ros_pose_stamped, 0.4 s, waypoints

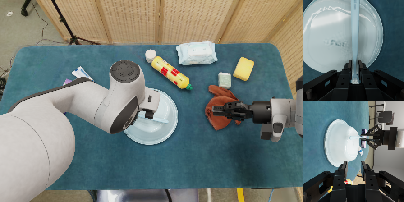R 459 -240 199, 12 90 -42, 6 41 91, 27. L 455 62 125, -1 2 -100, -99 15 1, 12. Camera 233 -19 837, 37 3 -93, 6 -100 -1
right_pose: {position: {x: 0.4589, y: -0.2397, z: 0.1990}, orientation: {x: 0.058, y: 0.839, z: 0.539, w: 0.035}}
right_gripper: {position: 0.0275}
left_pose: {position: {x: 0.4548, y: 0.0618, z: 0.1253}, orientation: {x: -0.651, y: 0.759, z: 0.008, w: 0.003}}
left_gripper: {position: 0.0117}

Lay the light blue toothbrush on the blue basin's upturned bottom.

right_pose: {position: {x: 0.4591, y: -0.2400, z: 0.1988}, orientation: {x: 0.060, y: 0.838, z: 0.540, w: 0.037}}
right_gripper: {position: 0.0279}
left_pose: {position: {x: 0.4630, y: 0.0591, z: 0.1080}, orientation: {x: -0.636, y: 0.771, z: 0.000, w: 0.000}}
left_gripper: {position: 0.0001}
